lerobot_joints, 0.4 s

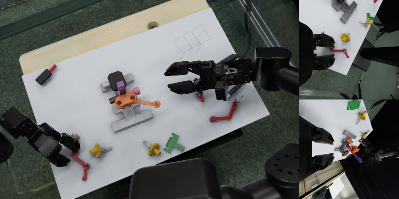R joints -47 -75 77 -98 -8 -36 12, 421 -165 92, 36 86 -36, 71 0 71, 37. L joints -83 61 -104 -91 13 -34 -80, 320 242 31, -43 -26 -87, -51 86 -1, 29. Camera 131 40 1046, 25 -12 -96, -39 -92 1
{"right_j1.pos": -47.0, "right_j2.pos": -75.5, "right_j3.pos": 76.6, "right_j4.pos": -98.1, "right_j5.pos": -7.9, "right_j6.pos": -36.3, "right_j7.pos": 11.9, "right_grip.pos": 45, "left_j1.pos": -82.5, "left_j2.pos": 61.1, "left_j3.pos": -103.7, "left_j4.pos": -90.8, "left_j5.pos": 13.5, "left_j6.pos": -34.2, "left_j7.pos": -79.9, "left_grip.pos": 35}

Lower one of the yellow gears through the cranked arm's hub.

{"right_j1.pos": -47.0, "right_j2.pos": -75.5, "right_j3.pos": 76.6, "right_j4.pos": -98.1, "right_j5.pos": -7.9, "right_j6.pos": -36.3, "right_j7.pos": 11.9, "right_grip.pos": 45, "left_j1.pos": -81.4, "left_j2.pos": 61.0, "left_j3.pos": -104.2, "left_j4.pos": -91.2, "left_j5.pos": 12.2, "left_j6.pos": -33.8, "left_j7.pos": -78.2, "left_grip.pos": 37}
